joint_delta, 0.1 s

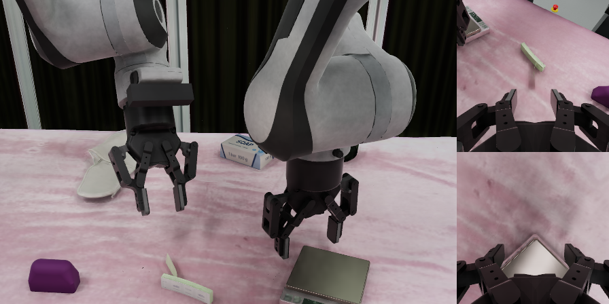R joints 5 21 12 -138 -12 157 -50, 469 -97 34, 0 -1 -100, 52 -85 1, 77. L joints -11 36 6 -103 -22 100 106, 481 121 79, -60 -25 -76, -52 84 14, 45. Camera -133 -56 485, 88 11 -46, 13 -99 0

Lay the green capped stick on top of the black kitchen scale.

R488475513490516484486501 L500500500500500500501501
